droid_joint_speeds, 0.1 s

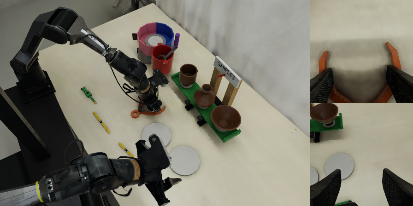R joints -5 37 -22 -4 32 7, 212 -335 216, 73 -13 -67, -18 -98 0, 56. L joints -46 130 -86 16 41 -57, 351 -7 15, 25 1 -97, 1 -100 -1, 72. Camera 48 -518 870, 30 48 -82, 85 -52 1

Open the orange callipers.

[0.00, 0.00, 0.00, 0.00, 0.00, 0.00, 0.43, 0.00, -0.01, -0.01, -0.01, 0.01, 0.01, 0.26]
